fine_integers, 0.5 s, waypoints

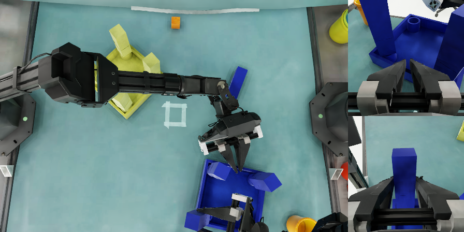R -242 -60 90, 23 88 -40, 97 -24 4, 30. L -124 -161 41, -89 -29 -35, -30 96 -3, 5. Camera -131 7 668, 21 -1 -98, 0 -100 1
-24159,-5967,9035,-17128,-13768,-11495,3009,-12408,-16103,4132,2719,-19139,2249,481

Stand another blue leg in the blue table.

-24440,-7248,8784,-17697,-14034,-10966,2538,-12308,-15720,2853,2855,-19286,2032,459
